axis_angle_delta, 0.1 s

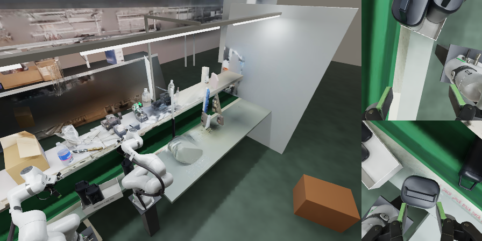R 247 -359 379, 29 23 -93, 65 -76 1, 52. L 229 232 408, 5 -12 -99, -97 -23 -2, 91. Camera -933 38 1635, 58 -55 -60, -69 -72 0

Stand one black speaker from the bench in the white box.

right position: 0.0 -0.2 -0.1; rotation: -0.19 0.26 0.95 7.7; gripper: 5.2
left position: -0.5 3.8 1.1; rotation: -0.32 0.20 0.93 3.2; gripper: 9.1
